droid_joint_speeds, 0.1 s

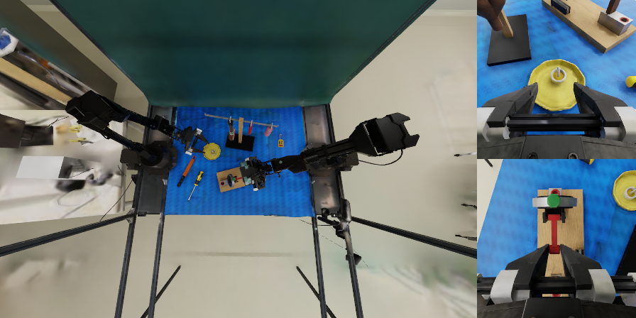R joints 15 4 28 3 23 -4, -112 -29 123, -15 55 -82, 96 26 0, 15. L joints 50 6 71 78 -56 -14, 60 198 51, -30 -81 -51, -94 35 -1, 49. Camera -158 7 802, 20 0 -98, 1 -100 0

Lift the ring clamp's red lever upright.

[0.01, -0.11, -0.11, -0.03, 0.23, 0.03, 0.98, 0.00, 0.00, 0.00, 0.00, 0.00, 0.00, 0.19]
